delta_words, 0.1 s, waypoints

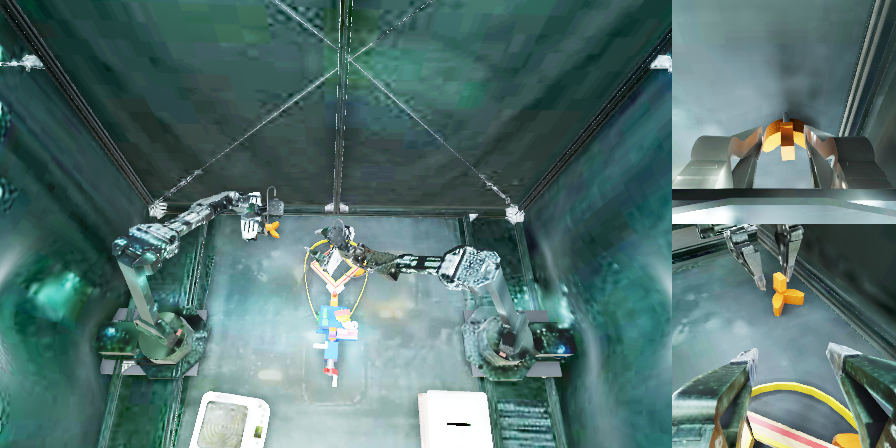R -42 1151 508, -82 34 45, 48 -1 88, 49. L -201 1194 579, 38 93 2, 1 -3 100, 34. Camera 1231, 2 90 44, 100 -2 0

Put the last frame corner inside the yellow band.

R left 1 away 1 tipaway 0 open 1 L right 0 tipleft 1 close 34
